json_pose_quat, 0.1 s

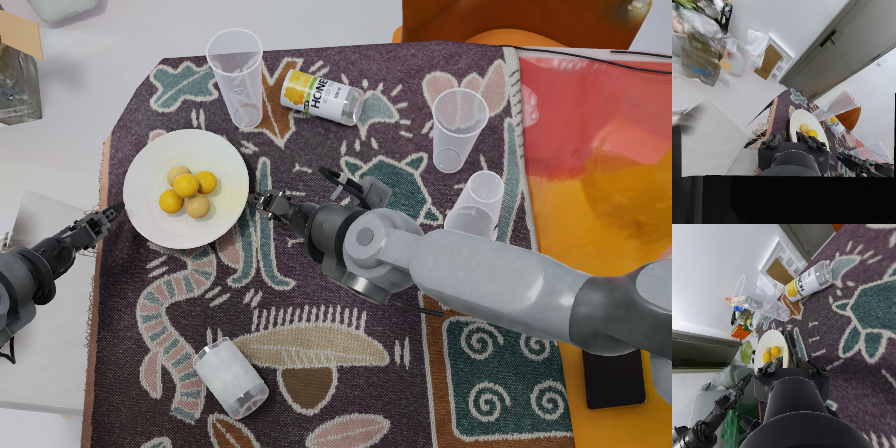R 635 91 60, 56 52 -64, -18 -68 -71, 28. L 645 304 52, 71 -44 -55, 2 -76 65, 28. Camera 114 26 1143, 40 -4 -91, -9 -100 0
{"right": {"position": [0.635, 0.091, 0.060], "rotation": [0.347, -0.884, 0.199, -0.241], "gripper": 0.028}, "left": {"position": [0.645, 0.304, 0.052], "rotation": [0.314, 0.869, 0.142, 0.356], "gripper": 0.028}}

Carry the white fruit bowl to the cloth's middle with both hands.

{"right": {"position": [0.649, 0.109, 0.041], "rotation": [0.347, -0.885, 0.198, -0.239], "gripper": 0.027}, "left": {"position": [0.666, 0.293, 0.037], "rotation": [0.312, 0.869, 0.141, 0.357], "gripper": 0.027}}
